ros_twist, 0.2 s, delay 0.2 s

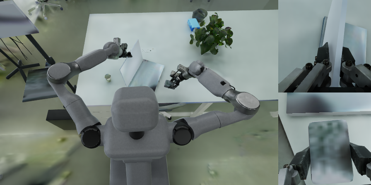R 450 -278 128, 13 40 -90, 95 -31 0, 60. L 664 27 231, 47 -40 -79, -26 -92 31, 12. Camera -164 -6 1192, 46 -2 -89, -4 -100 0

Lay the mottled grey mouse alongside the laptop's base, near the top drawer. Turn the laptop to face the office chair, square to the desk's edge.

right_twist: {linear: {x: 0.000, y: 0.000, z: 0.000}, angular: {x: 0.00, y: 0.00, z: 0.00}}
right_gripper: {position: 0.018}
left_twist: {linear: {x: -0.018, y: -0.036, z: 0.045}, angular: {x: 0.16, y: -0.04, z: 0.02}}
left_gripper: {position: 0.000}
